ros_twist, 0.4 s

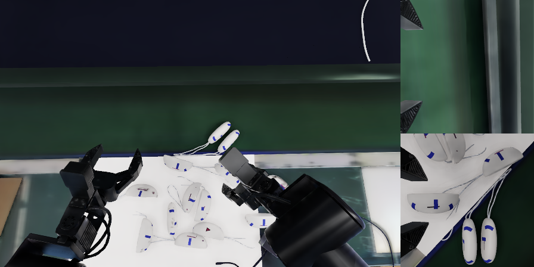R 163 -98 79, 18 18 -97, 70 -71 0, 62. L 260 229 122, 79 -13 -59, -15 -99 2, 100. Camera 165 19 752, 20 -3 -98, -2 -100 2

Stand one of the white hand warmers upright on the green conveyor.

right_twist: {linear: {x: 0.008, y: -0.005, z: -0.095}, angular: {x: 0.03, y: 0.00, z: 0.00}}
right_gripper: {position: 0.058}
left_twist: {linear: {x: -0.012, y: -0.071, z: 0.001}, angular: {x: -0.13, y: 0.20, z: -0.17}}
left_gripper: {position: 0.052}
